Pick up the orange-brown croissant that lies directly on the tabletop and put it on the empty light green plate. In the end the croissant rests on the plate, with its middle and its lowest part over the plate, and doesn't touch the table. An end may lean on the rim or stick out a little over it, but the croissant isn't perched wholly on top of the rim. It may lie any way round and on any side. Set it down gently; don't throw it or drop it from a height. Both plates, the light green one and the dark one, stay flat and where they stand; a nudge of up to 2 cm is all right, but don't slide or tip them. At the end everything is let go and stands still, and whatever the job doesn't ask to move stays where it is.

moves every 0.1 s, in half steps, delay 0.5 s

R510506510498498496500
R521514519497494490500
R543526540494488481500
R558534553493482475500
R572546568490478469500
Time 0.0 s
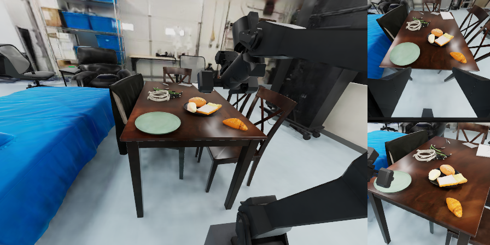C529 R534537372489564576599498516087

R579552575488476465500
R585556580488474462500
R585556580488474462500
R583560581488474462500
R583560581489474463500
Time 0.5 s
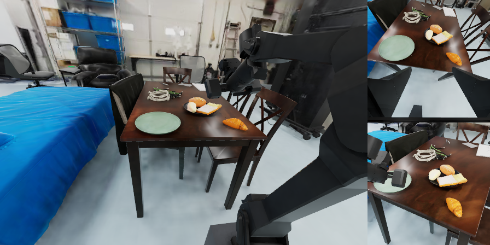C529 R543543381491569572596486525087

R580562581489474463500
R579564583488476462500
R572566578487478464500
R564566572487478466500
R549560562491480471500
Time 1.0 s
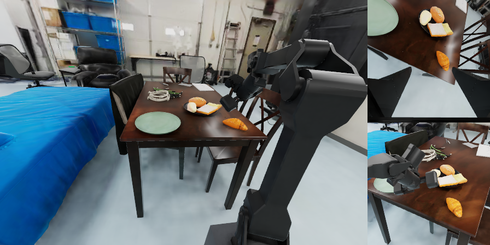C529 R564559400499578563579462548087

R536552553493482475500
R522538535496488482500
R510524524498494489500
R504510512
R501502506
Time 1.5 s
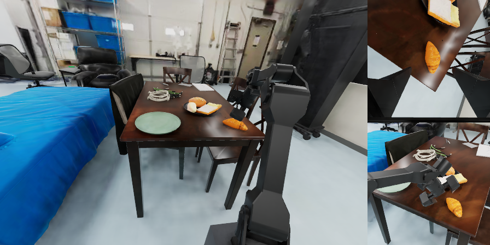C529 R582576419510583555553449567087

hold
hold
hold
hold
R500508507
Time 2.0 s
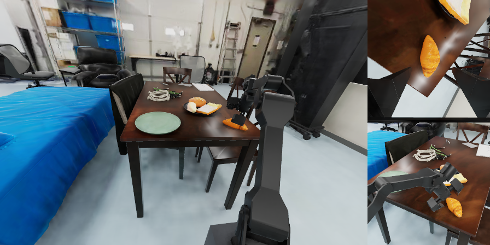C529 R586584426515583553543446572087

R501518513
R505536523499500502500
R508546533
R510546534
R508540530
R508532527
R507528525
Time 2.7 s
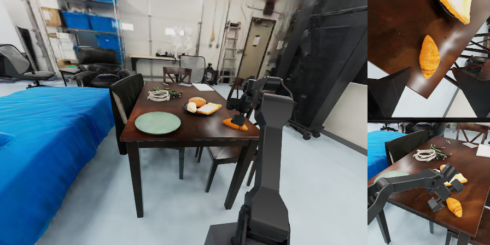C529 R587587428515583554542446572087

R504524515500500500495
R501518508500500500495
R500512503500500500495
R499506502499500502495
R498510499497500500495
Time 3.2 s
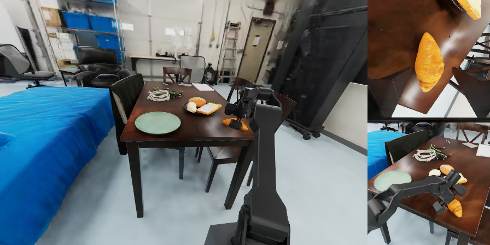C529 R589597435515583553543446573087

R498506499498500499495
R498504496500500500495
R498506496499500502495
R500502500500500500495
R500502500500500500495
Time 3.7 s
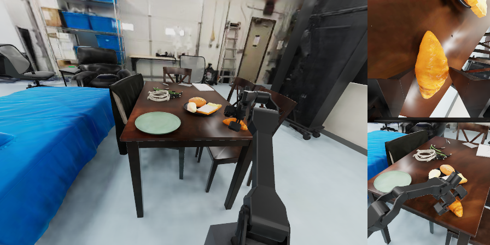C529 R589600436515583553543446573071

R500502500500500500495
R500500500500500500495
R500500500500500500495
R500500500500500500508
hold
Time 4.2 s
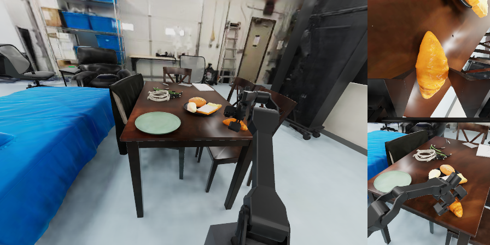C529 R589601436515584553543446573060

hold
hold
R496490492500498500500
R493482485500496500500
R474466474500490500500
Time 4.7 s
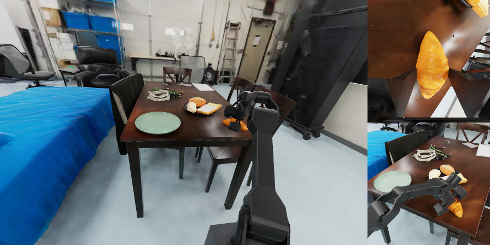C529 R589601436515584553543446573059

R457452467500486500500
R425448464500482500500
R402452465502480501500
R385462468502478501500
R376470471502476501500
R370478476501476498500
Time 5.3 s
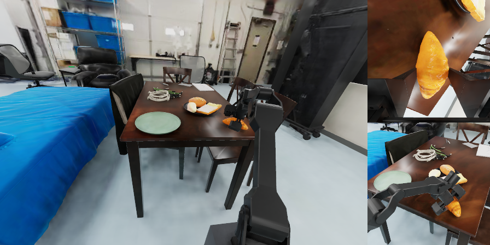C529 R586597432512584553540447575059

R367480480501476498500
R368486482500478500500
R367490484502478501500
R367496487502476501500
R366498488500476500500
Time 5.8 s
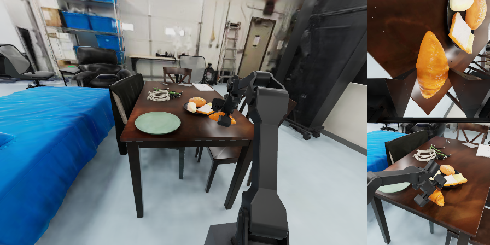C529 R560586424502583555526446580059

R367500491500476500500
R367504494503478500500
R370508496503478500500
R378508499500480500500
R391510501500480500500
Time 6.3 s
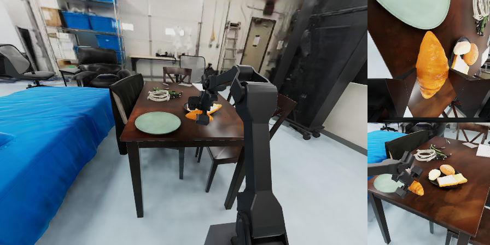C529 R526584420490583555508446584059

R401512501502482501500
R419512504502486501500
R434512507500488500500
R457510506500492500500
R473506503
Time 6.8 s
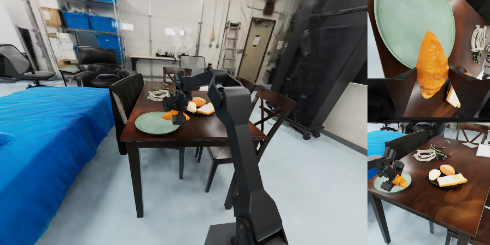C529 R494586419480583552492445583059

R489504502
R496498502
hold
hold
hold
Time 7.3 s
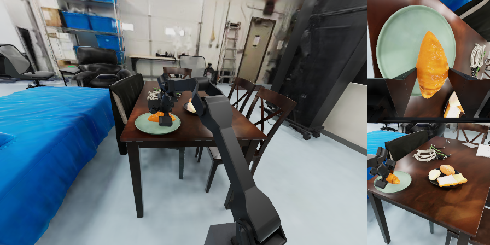C529 R477590420475583550483445582059

R498504503
R494510508
R492522514
R492526519
R492526519
R492528519
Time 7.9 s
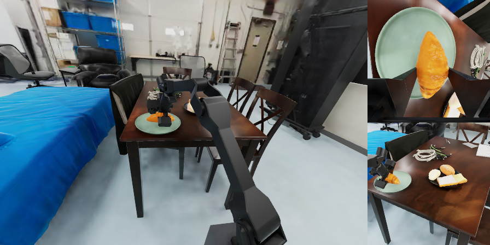C529 R476590420475583550483445582059

R491522513
R495514511
R498506506
hold
hold
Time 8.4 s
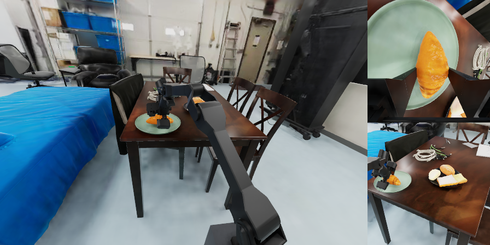C529 R474596424475583550483445582059

hold
hold
hold
hold
hold
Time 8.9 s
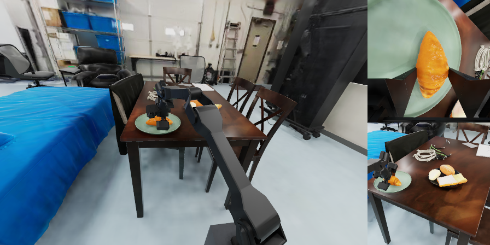C529 R473599425475583550483445582059

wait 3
R500498500500498500514
R502498501500498500513
R502494501500500500518
R501494498500500500507
R504484491500500500511
R508478486
R512458472
R519442459
R522434452
R523430450
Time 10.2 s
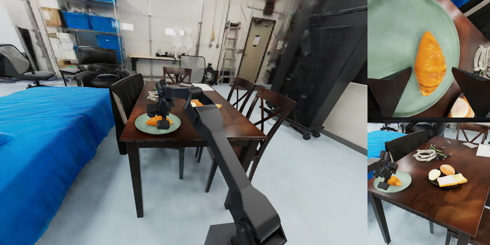C529 R474598425474583550483445582084

R520444458
R516456467
R508480481
R502494494
hold
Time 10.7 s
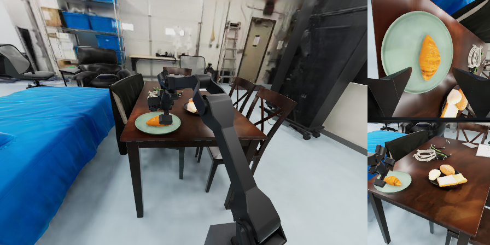C529 R478585417474582550483445582086

hold
hold
hold
hold
hold
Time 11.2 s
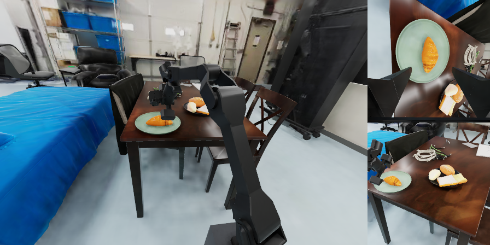C529 R480577412474582550483445582086

hold
hold
hold
hold
hold
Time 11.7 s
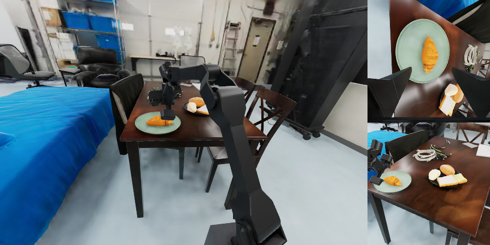C529 R480577412474582550483445582086

hold
hold
hold
hold
hold
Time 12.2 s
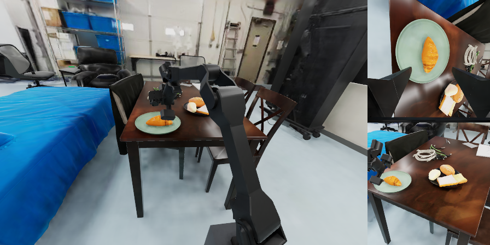C529 R480577412474582550483445582086

done
